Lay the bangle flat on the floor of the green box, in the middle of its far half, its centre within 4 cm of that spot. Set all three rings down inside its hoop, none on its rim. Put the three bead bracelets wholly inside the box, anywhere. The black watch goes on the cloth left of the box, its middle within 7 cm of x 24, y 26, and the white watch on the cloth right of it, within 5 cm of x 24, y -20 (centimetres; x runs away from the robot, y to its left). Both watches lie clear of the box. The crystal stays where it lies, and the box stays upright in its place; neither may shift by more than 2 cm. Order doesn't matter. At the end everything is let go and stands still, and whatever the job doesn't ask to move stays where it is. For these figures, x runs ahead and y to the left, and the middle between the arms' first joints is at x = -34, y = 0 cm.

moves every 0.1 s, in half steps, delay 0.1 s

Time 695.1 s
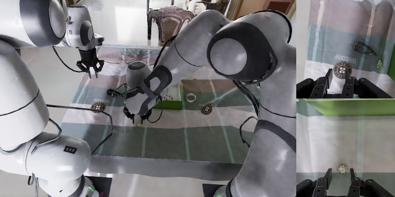C546 R492694396499600500600501494040e557547339 L431658444500600499599501511030e435536338

R502498498
R502498498
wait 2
R502510500
R504518497
R504524497
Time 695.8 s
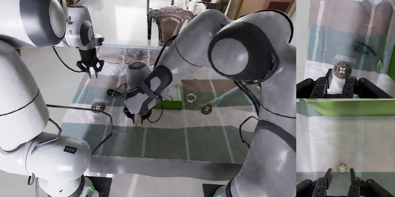C546 R493693396500600500600500494040e557547339 L431658444500600499599501511030e435536338

R500522500
R496526503
R493528503
R491530506
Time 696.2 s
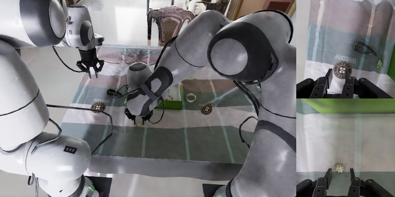C546 R494694395500600500600500494040e557547339 L431658444500600499599501511030e435536338

R491528506
R491526506
R491522506
R491520506
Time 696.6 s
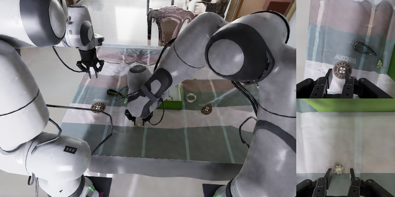C546 R494697395500600500600500494040e556548340 L431658444500600499599501511030e435536338

R491518506
R491518508
R491516508
R489516508
R489516506
R489514506
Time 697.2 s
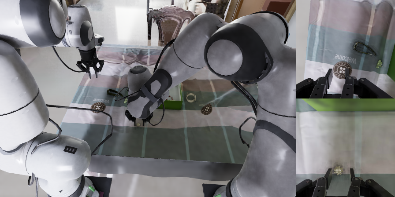C546 R494697395500600500600500494040e555548340 L431658444500600499599501511030e435536338

R491514506
R491510508
R493504507
R495500505
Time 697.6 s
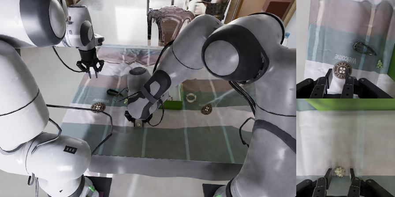C546 R493699395500600500600500494040e555549341 L431658444500600499599501511030e435536338

hold
hold
hold
hold
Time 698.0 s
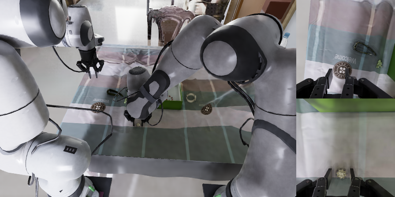C546 R492699396499600500600501494040e554550342 L431658444500600499599501511030e435536338

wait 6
R504498497500500498460
R504498497500500498460
R504498497500500498463
R502498498500500498472
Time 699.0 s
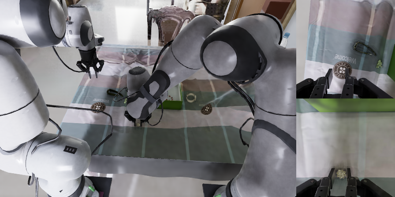C546 R493699396500600500600500494028e554550342 L431658444500600499599501511030e435536338

R505480503500500500481
R506462509500500500482
R513438528500500500482
R521420545
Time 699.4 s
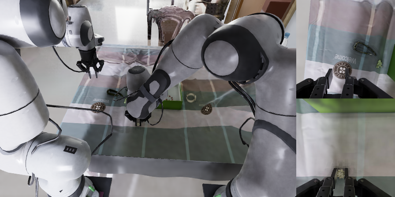C546 R493698396500600500600500494018e555549341 L431658444500600499599501511030e435536338

R527410558
R528410564
R529418566
R526426564
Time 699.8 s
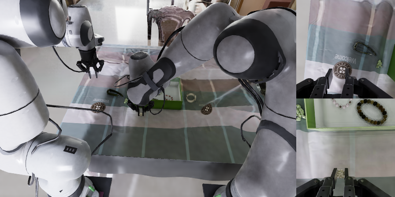C546 R497685405502600501600498493018e560545338 L431658444500600499599501511030e435536338

R527440566497498505490
R525450571495498505490
R526466574495496505490
R526476576495496505490
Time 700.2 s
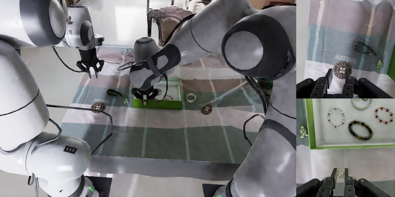C546 R502675415502600502600498492018e564543337 L431658444500600499599501511030e435536338

R525490579495496505490
R521502581495496505490
R520516584495496505490
R518526586495496505490
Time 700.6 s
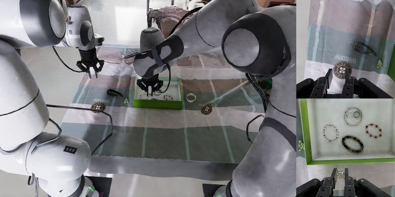C546 R508671426502600502600498492018e565544340 L431658444500600499599501511030e435536338

R518536588495496505490
R518544588495496505490
R516556587495494505490
R516566587495494507490
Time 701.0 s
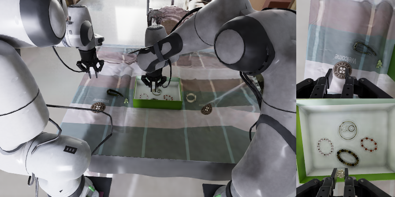C546 R513674436503600501600497491018e565548346 L431658444500600499599501511030e435536338

R515574583497494507490
R512574577497496507490
R504562564497496507490
R498556557499496506490
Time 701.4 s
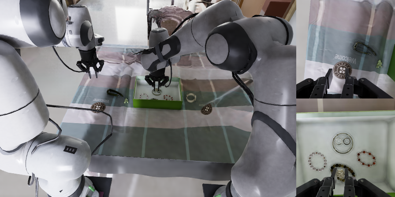C546 R518683446503600500600497492018e564556354 L431658444500600499599501511030e435536338

R495550550499496506490
R496546545499496508490
R497542541499496508490
R499536539501496508490
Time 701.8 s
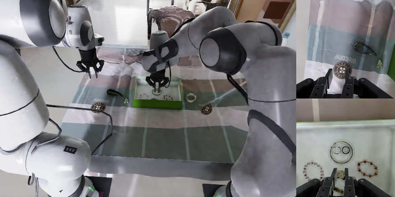C546 R519689451503600499600497492018e563561359 L431658444500600499599501511030e435536338

R498534533501496508490
R495532529501496508490
R493530526501496508490
R492528524501496508490
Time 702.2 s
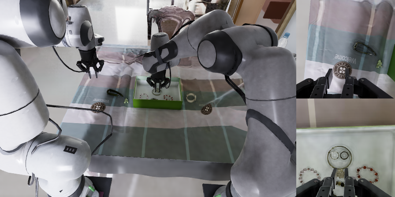C546 R520691453503600499600497492018e563564361 L431658444500600499599501511030e435536338

R492524522501496508490
R491522520501496508490
R491520520501496508490
R491520518501496508490
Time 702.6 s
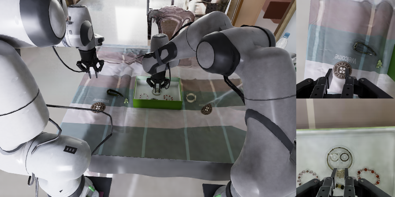C546 R520693454503600499600497492018e562565362 L431658444500600499599501511030e435536338

R493518518501496508490
R493518518501496508490
R493516518501496508490
R493516518503496507490
